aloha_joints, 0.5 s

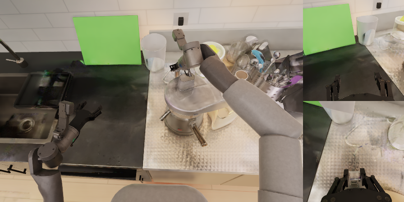R joints 96 10 -94 -47 126 56 -34, 674 -41 240, 50 16 -85, 31 -95 0, 24. L joints 13 28 -28 -125 -30 45 -25, 467 329 240, 93 -27 -27, -28 -96 1, 72. Camera 99 3 911, 50 9 -86, 5 -100 -7
[0.234, 0.496, -0.493, -2.185, -0.530, 0.792, -0.432, 1.00, 1.676, 0.183, -1.646, -0.814, 2.194, 0.980, -0.601, 0.33]

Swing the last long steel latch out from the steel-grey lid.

[0.234, 0.496, -0.493, -2.185, -0.530, 0.792, -0.432, 1.00, 1.675, 0.185, -1.648, -0.822, 2.188, 0.969, -0.600, 0.62]
